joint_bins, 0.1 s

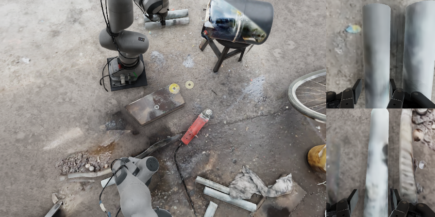R joints 88 15 11 -154 62 155 -153, -105 -155 45, -42 -8 -90, -21 98 1, 64. L joints 70 22 -12 -152 29 172 -148, 254 813 21, 1 0 -100, 4 100 0, 52. Camera 88 -129 1465, 4 23 -97, 98 -18 0

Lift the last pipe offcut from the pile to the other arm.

128 128 128 128 128 128 128 183 128 128 129 128 127 128 129 149
